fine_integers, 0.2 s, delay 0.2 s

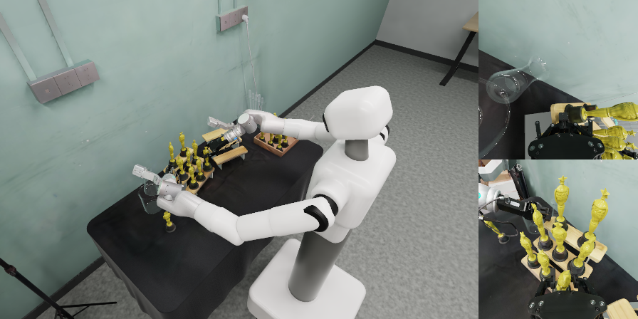R 639 59 183, 50 67 -54, 80 -60 -1, 29. L 721 233 154, 74 -50 -45, 4 -63 77, 0. Camera -118 752 1115, 45 -57 -69, -78 -62 0
63949,5869,18275,-21824,-10849,-11809,2932,72119,23251,15351,21133,4904,9146,0

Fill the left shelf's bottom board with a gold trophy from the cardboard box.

64188,5798,17616,-21804,-10853,-11800,0,72008,23231,15102,21172,4895,9085,0
